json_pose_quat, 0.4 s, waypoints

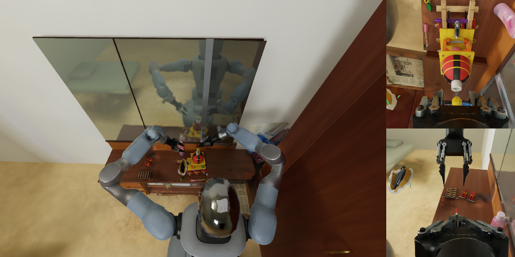R 563 58 344, -15 82 -55, 98 18 0, 4. L 539 175 342, 10 -67 -73, 99 15 0, 50. Camera -124 76 1340, 66 2 -75, 3 -100 0
{"right": {"position": [0.563, 0.058, 0.344], "rotation": [0.364, -0.564, -0.677, -0.303], "gripper": 0.004}, "left": {"position": [0.539, 0.175, 0.342], "rotation": [0.276, 0.609, 0.704, -0.238], "gripper": 0.050}}

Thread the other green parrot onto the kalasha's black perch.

{"right": {"position": [0.562, 0.059, 0.335], "rotation": [0.363, -0.562, -0.678, -0.303], "gripper": 0.000}, "left": {"rotation": [0.277, 0.609, 0.704, -0.237]}}
